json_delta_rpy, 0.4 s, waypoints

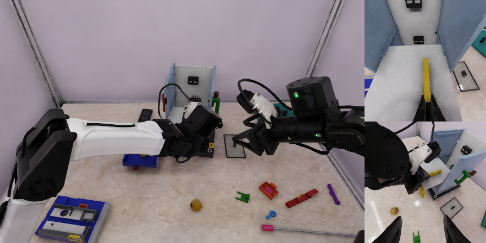R 260 -146 261, 56 63 -54, 79 -59 14, 59. L 377 -32 163, 86 -14 -50, -16 -99 0, 8. Camera -174 19 664, 76 -2 -65, -2 -100 0

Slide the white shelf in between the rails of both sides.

{"right": {"position": {"x": 0.0, "y": 0.0, "z": 0.1}, "rotation": {"roll": 0.1, "pitch": -0.1, "yaw": 0.0}, "grip": 0.64}, "left": {"position": {"x": -2.4, "y": -0.7, "z": 0.0}, "rotation": {"roll": 0.0, "pitch": 0.0, "yaw": -0.5}, "grip": 0.25}}
